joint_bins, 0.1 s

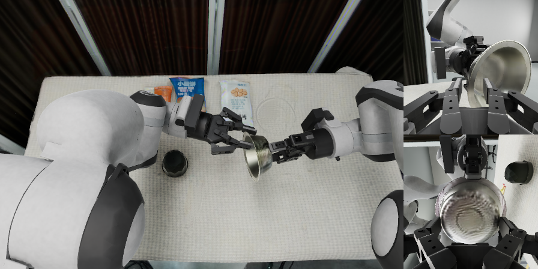R joints -2 38 -12 -109 67 68 -108, 481 -113 198, -32 95 0, 1 0 -100, 83. L joints -13 35 8 -114 -90 85 104, 521 -61 195, -15 -99 0, -99 15 1, 32. Camera 216 33 883, 40 3 -92, 11 -99 1

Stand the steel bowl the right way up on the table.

128 128 128 128 128 128 128 216 128 128 128 128 128 128 128 97
